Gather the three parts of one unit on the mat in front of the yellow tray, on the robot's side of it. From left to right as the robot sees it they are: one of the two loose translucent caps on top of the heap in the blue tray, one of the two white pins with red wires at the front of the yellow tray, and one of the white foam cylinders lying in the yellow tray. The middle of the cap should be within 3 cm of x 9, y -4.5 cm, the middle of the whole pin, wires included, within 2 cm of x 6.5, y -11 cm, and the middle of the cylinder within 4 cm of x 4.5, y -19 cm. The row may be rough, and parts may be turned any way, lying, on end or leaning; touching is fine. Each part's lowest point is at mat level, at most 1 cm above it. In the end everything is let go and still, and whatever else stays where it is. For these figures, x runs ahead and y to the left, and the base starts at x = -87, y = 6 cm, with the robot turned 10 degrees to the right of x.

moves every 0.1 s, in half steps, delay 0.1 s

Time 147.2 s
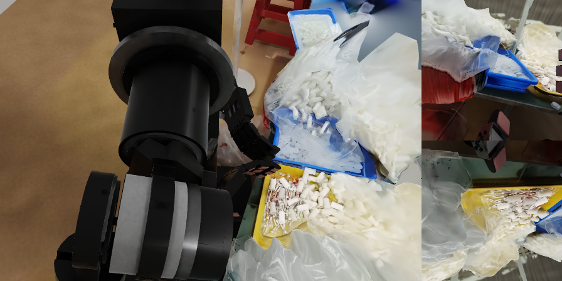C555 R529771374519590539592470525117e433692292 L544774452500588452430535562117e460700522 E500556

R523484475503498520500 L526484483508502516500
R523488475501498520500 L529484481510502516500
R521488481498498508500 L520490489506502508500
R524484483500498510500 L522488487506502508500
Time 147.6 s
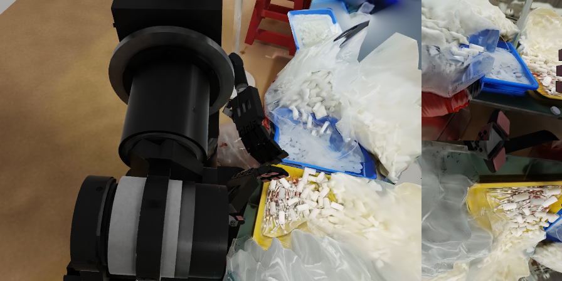C555 R532768369503591542596486524117e443695276 L549770449488590457427521565117e462701522 E500556

R516494484502500512500 L514492492506502508500
R521490477500500514500 L522486487508504508500
R525490473501498526500 L527486481512504516500
R531486471501500524500 L537480479512504514500
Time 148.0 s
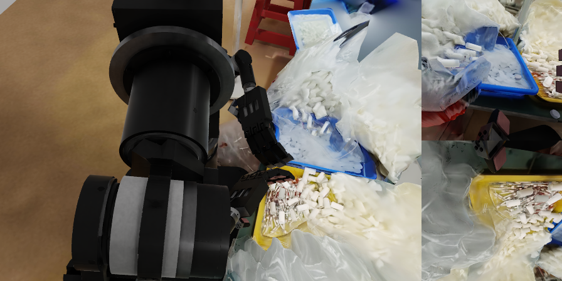C555 R536767365490590543597499525117e443695278 L552768446479591463427510567117e466702522 E500556

R525488477500500518500 L530484483510504510500
R522490481500500514500 L526486487510504508500
R514494490500500508500 L516492492506502504500e520502487
R508498496 L508496496e506500488
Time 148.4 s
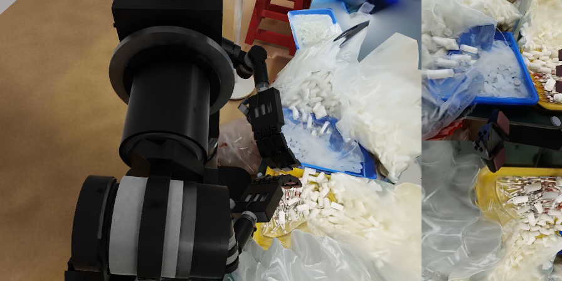C555 R541765361478587543596512525117e445697283 L558765443471591471428499569117e474703522 E500556

hold
hold
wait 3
R494504502496502494500 L500506496
R488510504494504488500 L498512494
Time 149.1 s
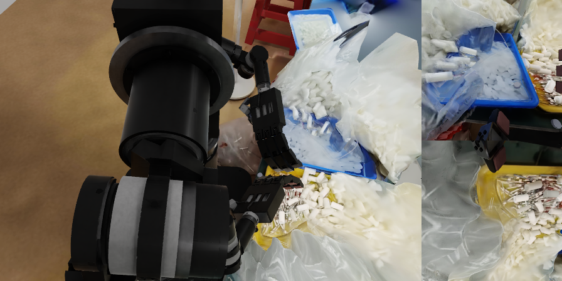C555 R541765360479588543596511525117e445697283 L558765442471591471428499569117e475703520 E500556

R480520509492504486500 L496520492
R480528507490506484500 L496528492500502502500
R486530506496504490500 L498530496
R492530504 L500528498
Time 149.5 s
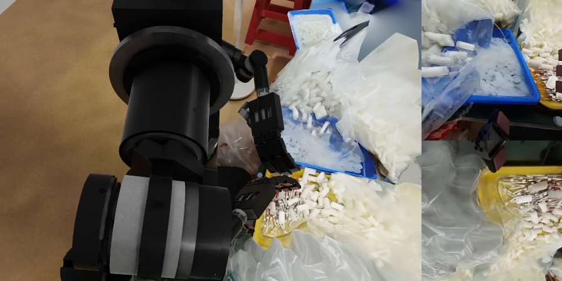C555 R539769362491592538598502521117e440695285 L558770441470591471429499570117e476704519 E500556

R498520498 L500520498
R500512500 L500512498
R500508500 L500506500
R500506500 L500504500
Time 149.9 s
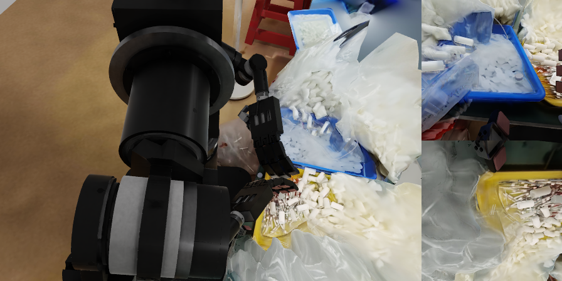C555 R538773362491592538598501520117e442696283 L558774441470591471429498570117e477704518 E500556

hold
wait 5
R500500502 L500500498
R500500506 L500500494
R502500510 L498500490
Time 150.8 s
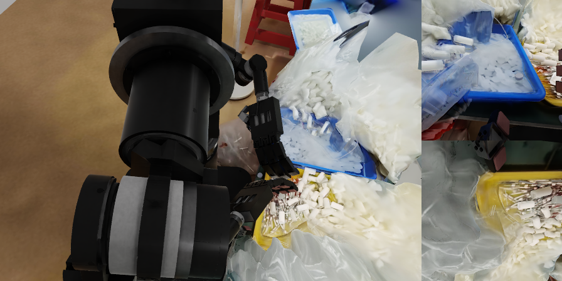C555 R538773362491592538598501520117e442696283 L558774441470591471429499570117e477704518 E500556

R502500512 L496500488
R502500512 L496500490
R502500510 L498500492
R502494508 L498496492
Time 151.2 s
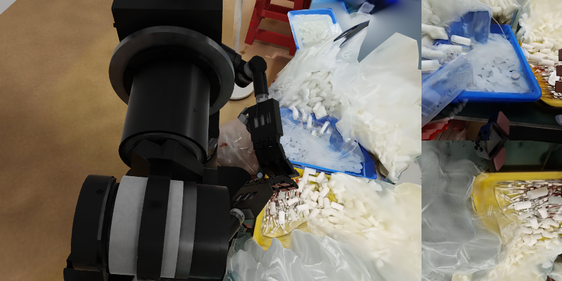C555 R538773364491592538598501520117e442696285 L557774438470591471429499570117e477704517 E500556

R502490506 L498490494
R500482506 L498482494
R500476504 L498478496
R500474504 L500476498
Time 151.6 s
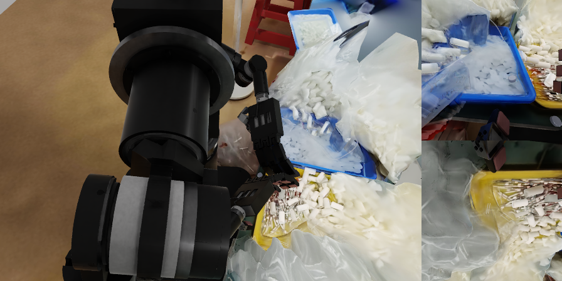C555 R539770365491592538598501521117e441696288 L557771437470591471429499570117e476704516 E500556

R500474502 L500474500
R500480502 L498480500
R500486502 L498488500
R500494500 L500494500
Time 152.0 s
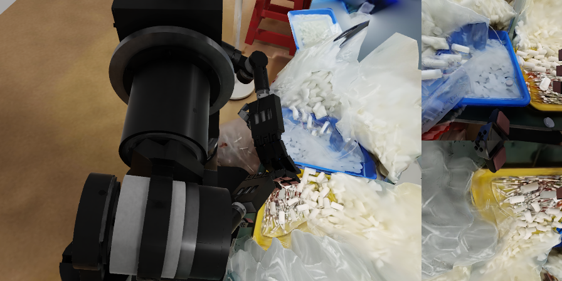C555 R539766365491592538598501521117e438694290 L557767437470591471429499570117e475703517 E500556

R498498500
hold
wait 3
R494502494 L494500492500500498500
R486502488500502498500 L488500486502500496500
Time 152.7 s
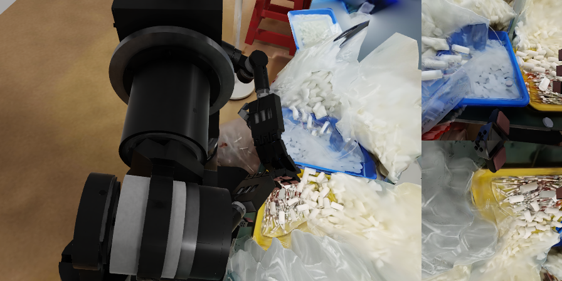C555 R539765365491592538598501520117e437694290 L557766437470591471429499570117e474703517 E500556

R469502475500504494500 L475500473502502494500
R457504467498504494500 L467498461502504490500
R445508458498504492500 L459498451502504490500
R441506454500506490500e497476394 L454498445502504488500
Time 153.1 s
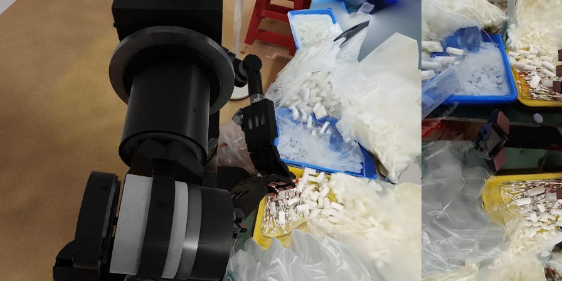C555 R532765360497593537598496517117e434691280 L552766430476593473430502571117e469702514 E500556

R434510450498506492500 L450500443500504486500
R437512452498506492500 L448502444500502488500
R443520456498506492500 L452512447500502490500
R451526457496504490500e525494461 L456520451500504490500
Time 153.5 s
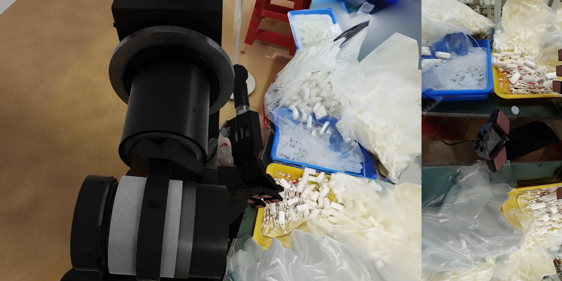C555 R519767349506593537599490511117e441688257 L542766419485596474432509573117e460700508 E500556

R463528471498502492500e492494496 L467524463500502494500
R472530481498500496500 L475526475500500496500
R486528490 L488526486
R496524498e489506520 L494524494
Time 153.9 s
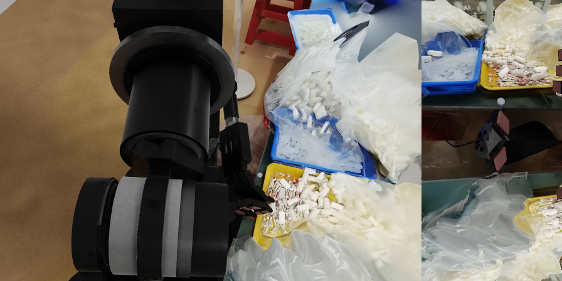C555 R512773343510593535598486510117e444687253 L536772412490596475434513574117e457698504 E500556

R500516502 L500516498
R500510500 L500512500
R500508500 L500508500
R500508502e480500519 L500508500
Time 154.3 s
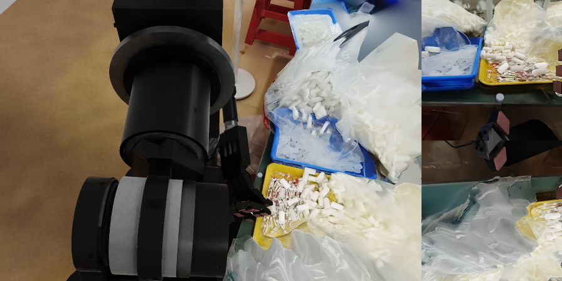C555 R512777343510593535598485510117e443688255 L536775412490596475434513574117e458698503 E500556

R500506500e473496521 L500506500
R498502496 L500504502
R498500490 L502500510
R496500484 L504500516
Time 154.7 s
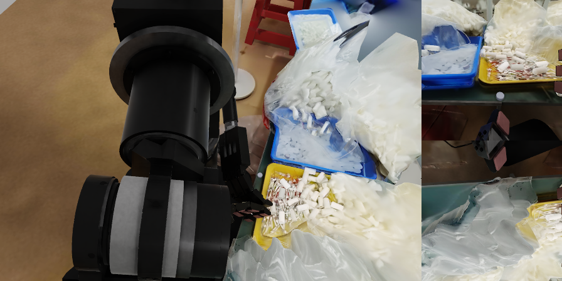C555 R512777343510593535598485510117e440687258 L536776412490596475434512574117e458698503 E500556

R496500484e480490503 L504502516
R496500486e474490509 L502500514
R496502490 L502500508
hold
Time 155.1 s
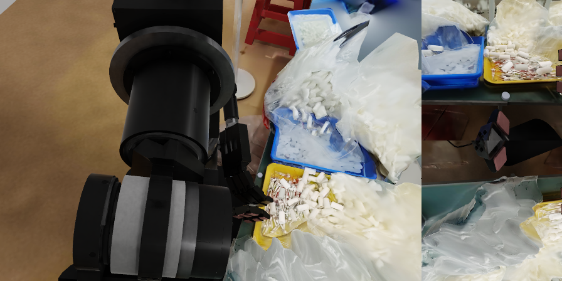C555 R511777340510593535598485510117e437685257 L537776415490596475434513574117e458699505 E500556

hold
Re490498508
Re490498508
hold
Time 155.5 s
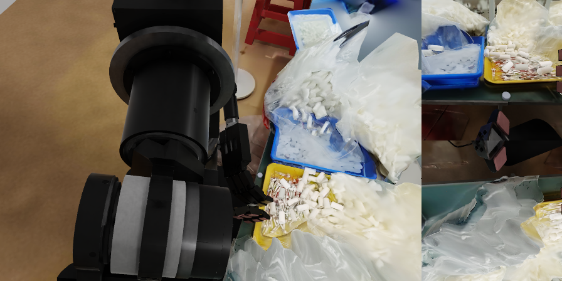C555 R511778340510593535598485510117e436685258 L537776415490596475434512574117e458699505 E500556

hold
hold
hold
hold
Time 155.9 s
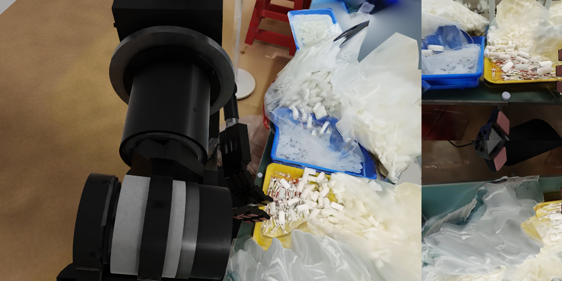C555 R511778340510593535598485510117e436685258 L537776415490596475434512574117e458699505 E500556

hold
hold
R500498500 L500498500
R500494500 L500496500
R500490500 L500490500
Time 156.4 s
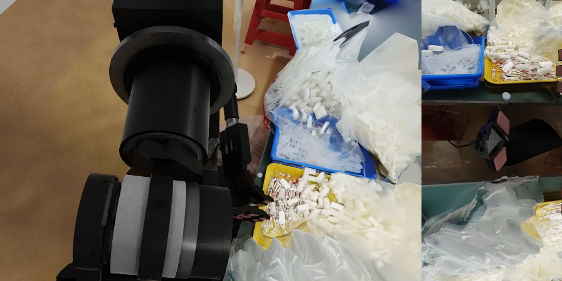C555 R511777340510593535598485510117e435685258 L537775415490596475434513574117e458699505 E500556

R500488500e476490511 L500486500
R500484500e472488513 L500484500
R498482498 L500482500
R498480500 L500480500
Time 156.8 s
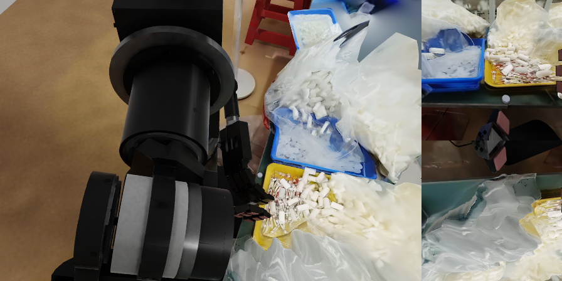C555 R511775340510593535598485510117e432683259 L537773415490596475433512574117e457698505 E500556

R498478500 L500478500
R500478500 L502478502
R502480502 L504480502
R506482504 L506484506498502500500
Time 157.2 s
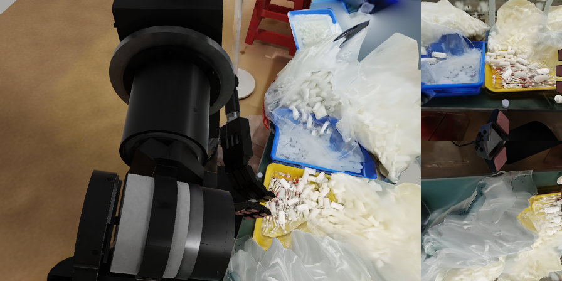C555 R511770340510593535598485510117e429681259 L537768416490596475433512574117e456698507 E500556

R508484506 L508486508
R512488508498500498500e488500516 L514492512
R514492510e491502518 L516496514498500500500
R516496512 L518500515
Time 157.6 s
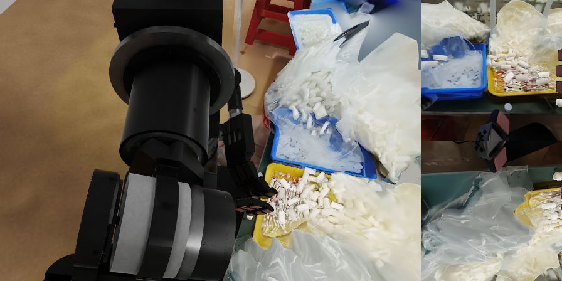C555 R513767341511593535598485510117e427680260 L539766417489596474434513574117e457699508 E500556

R518498511498500500500 L520502517498502502500
R520498513 L521502519496502502500
R522496513498500500500 L523504519
R522496513 L523504519496500500500
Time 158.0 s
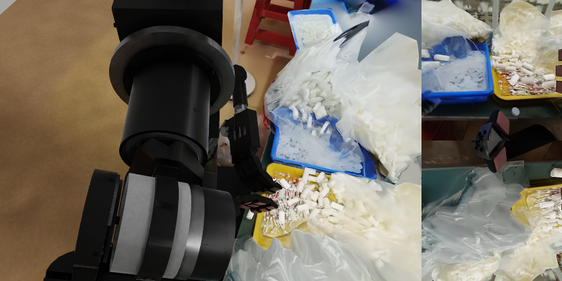C555 R517766344511594533598485510117e427682264 L544766421488595471435514574117e461700511 E500556

R522498515498498498500 L525502519
R522498515 L523504521498502502500
R522498513498500498500 L523504519496502502500
R522496513 L523504519
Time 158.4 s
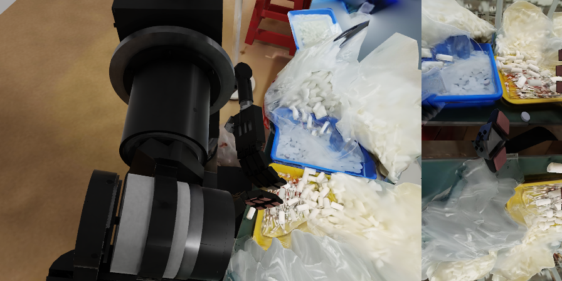C555 R521766347511594532598485512117e429684267 L548767425487594470435515575117e465702513 E500556

R520498513498500500500 L520504517
R518498511 L518502515498502500500
R516498510498500500500 L516502516
R514498510 L514502514498500502500e512502498
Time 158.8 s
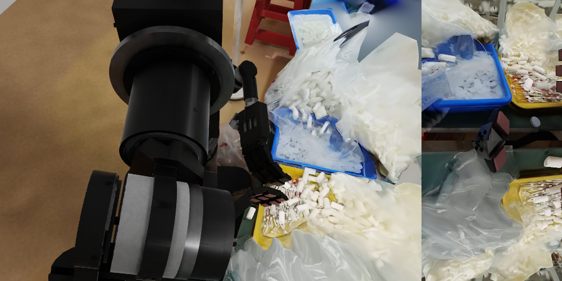C555 R525766350511595530598485512117e430686271 L552767429487594468436517575117e470703515 E500556

R512498508 L512502510e510500496
R508498504 L508500506
R506498502 L504500504
hold
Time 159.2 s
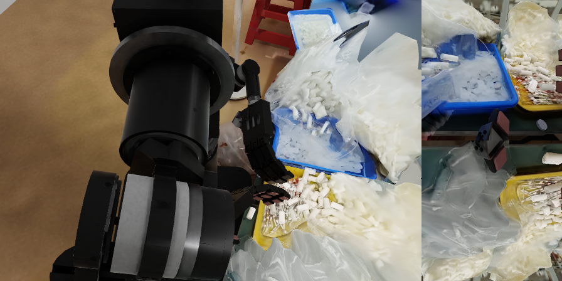C555 R527766351511595530598485512117e430687273 L555768431486593467436517575117e472703515 E500556

hold
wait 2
R500494502498498498500 L500494500
R498486502 L502488500
R498478502 L502480500
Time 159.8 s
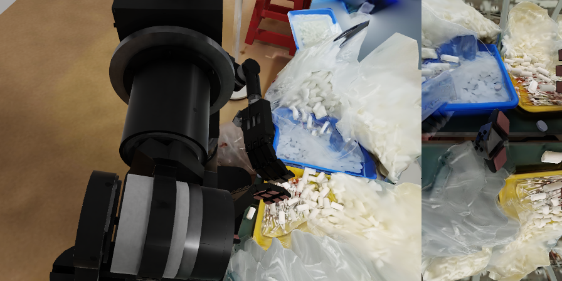C555 R528764351512595529598484513117e430687273 L555767431486593467436517575117e472703515 E500556

R498472504 L500474500498500500500
R498476504 L500478502
R498482502 L500484502
R498492500 L500492500
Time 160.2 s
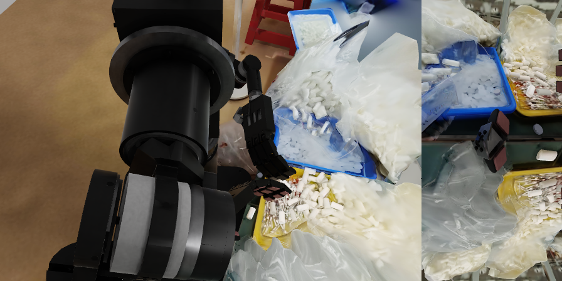C555 R527759352512595529598484513117e427686274 L555762431486593466436517574117e471703516 E500556

hold
hold
hold
R500502498e500500502
R500506494498502502500e498500504
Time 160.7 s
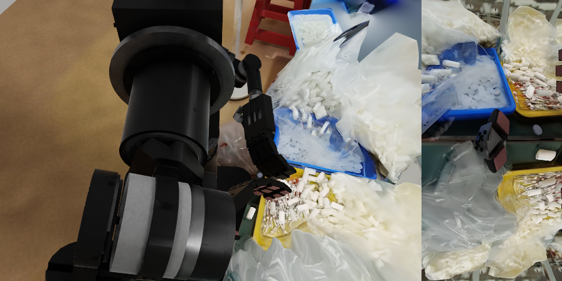C555 R527759352512595529598484513117e427685274 L555761431486593466436517574117e470703516 E500556

R500510490e496498506
R498514488498504504500e496498506
R498516484494502504500e492496510
R496514488496502504500e492496510
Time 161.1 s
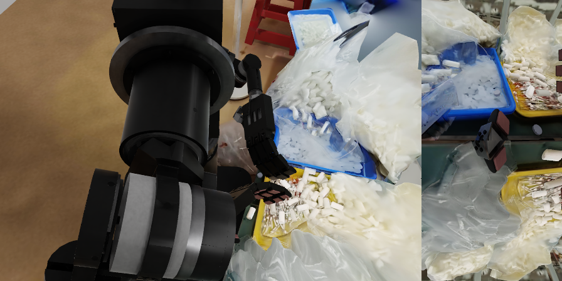C555 R527761350510596527598486512117e426685276 L555761431486593466436517574117e470703516 E500556

R496512492496502504500e490494512
R494508496e488494514
R496504502e488492512
R498498506502496498500e486490516
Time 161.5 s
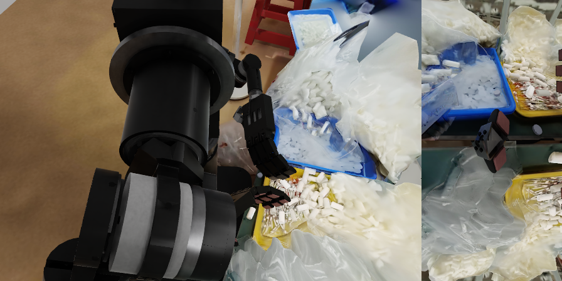C555 R526763348508597525599489511117e425684277 L555761431486593466436517574117e470703516 E500556

R500492510e484488516
R502484512502498496500e475488529 Le498506502
R504482514506498496500e469492533 Le498512502
R504484512506498496500e469490535 L500506500e498512502
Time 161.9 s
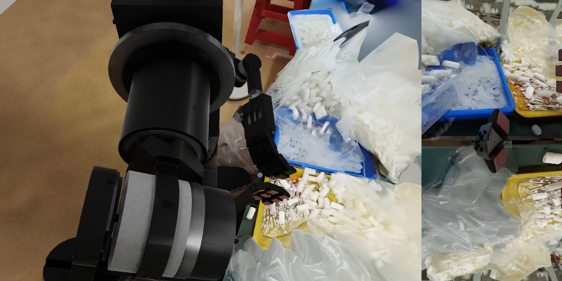C555 R526762350510596526598487513117e426683277 L555761431486593466436517575117e471701516 E500556

R506486508e463488541 Le498512502
R502490506e461488545 Le496514502
R502494502e461490543 Le496514502
Re461490543 Le496514502
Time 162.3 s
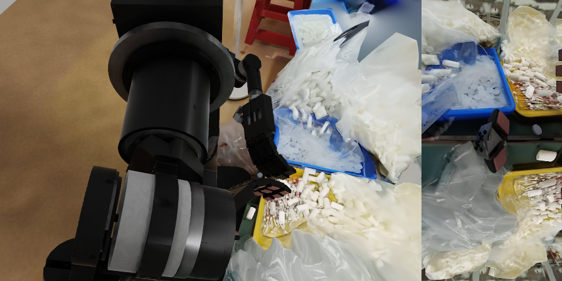C555 R527759352511595528598484513117e426683276 L555761431486593466436517575117e471701516 E500556

Re461490543 Le496514502
Re461490543 Le496514502
Re461490543 Le496514500
R500506500502498498500 L498504502
R500510500 L494508502
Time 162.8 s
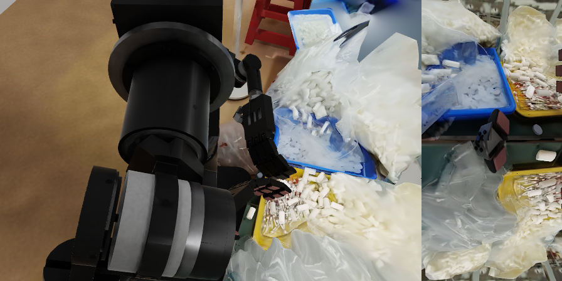C555 R527759352512595529598484513117e427684276 L555762431486593466436517575117e471701516 E500556

R500520498 L492518500500498498500
R498526498502498500500 L492526500
R500530500e527514481 L492530500
R500534500e530516485 L498532500
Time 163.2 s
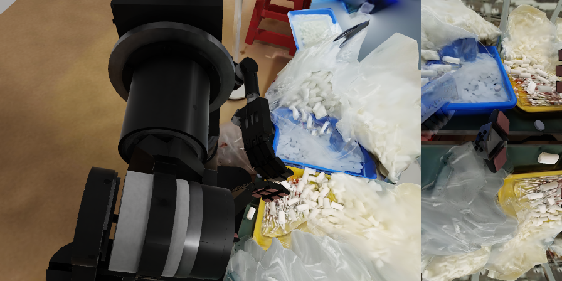C555 R527763352512595530598483514117e429685274 L554766431487593466435518574117e470701515 E500556

R500534502 L500532500
R500532500 L500532500
R500526502 L500528500
R500524502 L500524500
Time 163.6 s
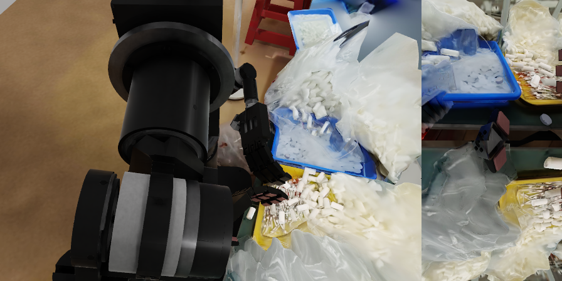C555 R527770352512595530598483514117e434688272 L553772432487593466435518574117e472701514 E500556

R500516502 L500516500
R500508502 L500508500
R500506500e512504492 L500504500
R500506500e512504490 L500504500
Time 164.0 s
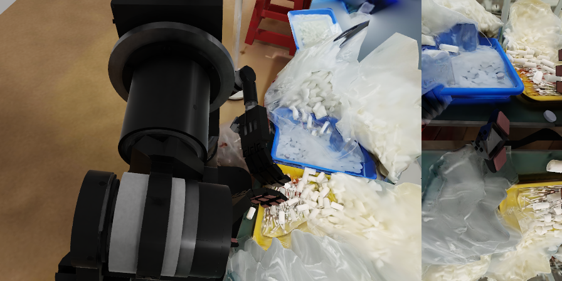C555 R527774352512595530598483514117e436689273 L553776432487593466435518574117e474701513 E500556

L500504498
R500502500
hold
hold
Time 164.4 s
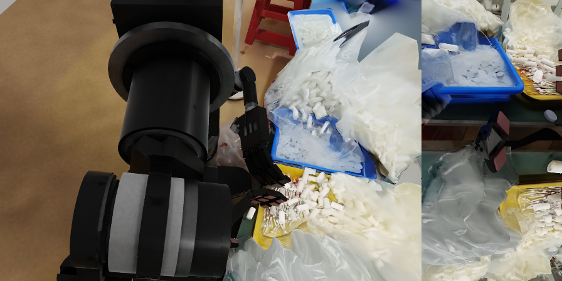C555 R527774352512595530598483514117e437690272 L553777431487593466435518574117e475701513 E500556

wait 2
R502500504 L500500498
R502500506 L500500496
R502498508 L498500492
R502498510 L496500490
R502498512 L496500490
R500498512 L498500490
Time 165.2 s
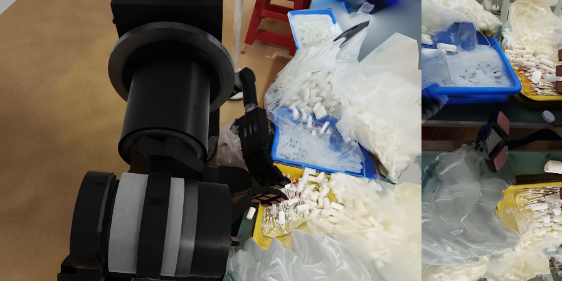C555 R528774353512595530598483514117e438690273 L553777430487593466435518574117e475701512 E500556

R498496508 L498500492
R498496506 L498500494
R500492504502498500500 L502496496498502502500
R500488500504496500500 L504492496496504502500
